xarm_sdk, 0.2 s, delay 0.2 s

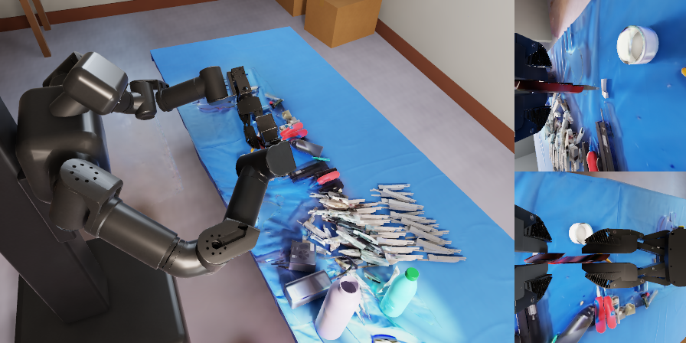R 523 5 145, 13 69 -71, 99 -4 14, 13. L 528 85 138, 6 -77 -64, 99 -4 14, 15. Camera 178 -826 1064, 24 63 -74, 94 -34 1
right.set_servo_cartesian([522.8, 5.2, 145.4, 168.6, -43.2, 95.6])
right.set_gripper_position(138)
left.set_servo_cartesian([528.3, 84.7, 138.4, 167.4, 48.9, 78.1])
left.set_gripper_position(153)

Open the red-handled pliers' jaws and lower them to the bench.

right.set_servo_cartesian([523.9, 0.8, 142.2, 169.1, -42.8, 94.7])
right.set_gripper_position(0)
left.set_servo_cartesian([529.2, 86.6, 136.5, 167.9, 48.8, 78.8])
left.set_gripper_position(0)
